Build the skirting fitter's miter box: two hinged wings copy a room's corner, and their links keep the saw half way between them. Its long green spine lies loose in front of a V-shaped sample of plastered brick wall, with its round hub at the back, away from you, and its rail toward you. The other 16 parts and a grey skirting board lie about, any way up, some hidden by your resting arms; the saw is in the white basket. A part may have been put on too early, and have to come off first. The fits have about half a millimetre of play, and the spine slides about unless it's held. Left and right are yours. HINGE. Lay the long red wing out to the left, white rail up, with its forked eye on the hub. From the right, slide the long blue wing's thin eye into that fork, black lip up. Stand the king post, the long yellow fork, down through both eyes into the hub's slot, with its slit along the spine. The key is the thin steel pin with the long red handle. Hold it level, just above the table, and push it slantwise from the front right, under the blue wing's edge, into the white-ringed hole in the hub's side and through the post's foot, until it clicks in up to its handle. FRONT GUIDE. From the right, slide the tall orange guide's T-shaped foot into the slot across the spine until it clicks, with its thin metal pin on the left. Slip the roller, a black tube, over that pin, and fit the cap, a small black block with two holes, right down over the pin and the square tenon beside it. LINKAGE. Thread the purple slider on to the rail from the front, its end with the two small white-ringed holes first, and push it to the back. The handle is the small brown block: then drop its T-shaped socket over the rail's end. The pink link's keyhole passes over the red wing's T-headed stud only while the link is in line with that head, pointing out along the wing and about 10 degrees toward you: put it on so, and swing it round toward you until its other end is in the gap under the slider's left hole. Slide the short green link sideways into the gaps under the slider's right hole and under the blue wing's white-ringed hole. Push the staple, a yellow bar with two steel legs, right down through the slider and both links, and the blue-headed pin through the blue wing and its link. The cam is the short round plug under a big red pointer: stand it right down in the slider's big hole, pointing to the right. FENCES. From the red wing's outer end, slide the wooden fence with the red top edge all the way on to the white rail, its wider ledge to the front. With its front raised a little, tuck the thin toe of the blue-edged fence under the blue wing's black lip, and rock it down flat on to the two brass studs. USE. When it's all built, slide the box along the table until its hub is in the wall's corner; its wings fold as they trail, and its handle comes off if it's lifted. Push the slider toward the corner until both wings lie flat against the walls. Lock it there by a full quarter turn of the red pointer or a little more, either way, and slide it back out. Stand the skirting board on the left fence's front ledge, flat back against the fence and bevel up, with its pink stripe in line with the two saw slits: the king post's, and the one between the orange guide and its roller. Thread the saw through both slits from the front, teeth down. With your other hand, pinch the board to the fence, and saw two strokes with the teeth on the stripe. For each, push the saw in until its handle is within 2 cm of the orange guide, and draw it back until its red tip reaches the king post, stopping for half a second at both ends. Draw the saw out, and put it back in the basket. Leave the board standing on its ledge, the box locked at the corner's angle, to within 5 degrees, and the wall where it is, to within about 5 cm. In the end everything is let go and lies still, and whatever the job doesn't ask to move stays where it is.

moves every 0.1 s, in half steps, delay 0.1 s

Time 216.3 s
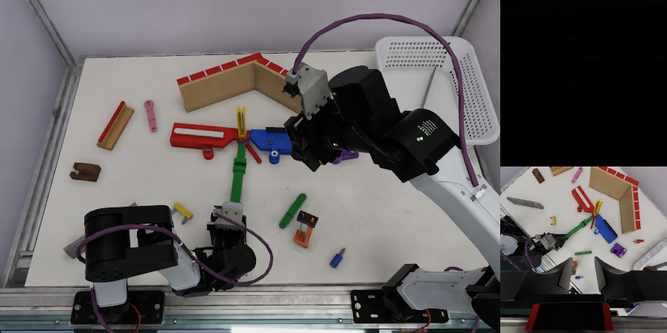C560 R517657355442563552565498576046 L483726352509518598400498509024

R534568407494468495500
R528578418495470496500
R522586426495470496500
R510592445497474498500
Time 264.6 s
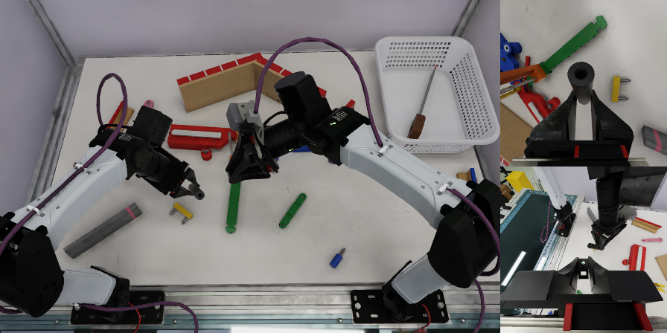C560 R482670345409532473473504596020 L462705357525594525443535426020

R447544461514520498490 L540436543479480468490
R443546456515522504490 L540432549477478467490
R445542463515528509490 L543432546474478468490
R450532466515532514490 L544436541473480469490
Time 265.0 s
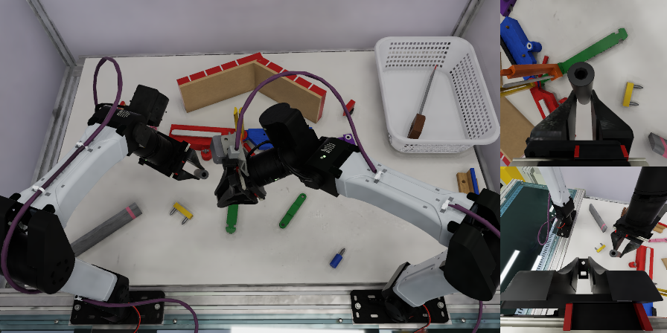C560 R476678334409537479477499597020 L465697364533592519453534418020

R453518463514538524490 L547432544469478468490
R455508463513544533490 L553428546463476466490
R466496482508540532490 L544440534469478471490
R475484503505544536490 L544444534465478470490
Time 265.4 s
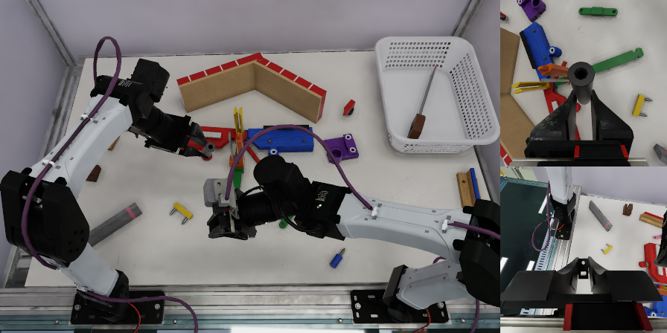C560 R473687324407535489486494599020 L470690371541590512464529411020

R480472523504550541490 L544442531459476471490
R490474535504558541490 L549436548454472467490
R497474540502558540490 L549438551452470468490
R501464567505562539490 L543466536453472469490
